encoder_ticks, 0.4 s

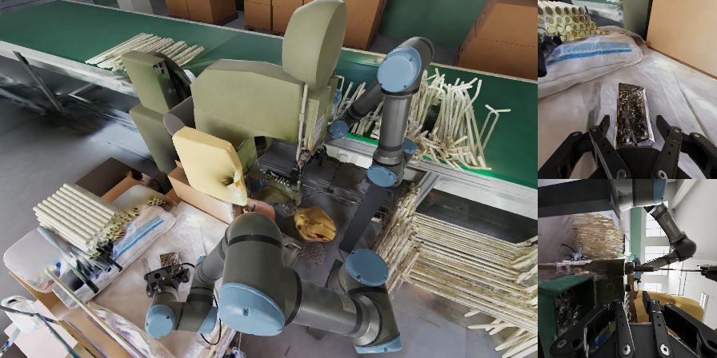R joints 78 -76 140 -109 -13 -226, 375 15 177, 2 99 -14, 0 14 99, 36. L joints 117 -42 103 -176 -131 55, 623 581 27, 59 -46 -67, -61 -79 0, 87. Camera 123 682 984, 32 -57 -76, -87 -49 0
2936,1182,3644,804,1903,-521,36,3383,1572,3223,43,559,2676,87

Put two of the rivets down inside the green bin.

2961,1203,3639,715,1918,-446,37,3397,1485,3239,124,553,2693,88
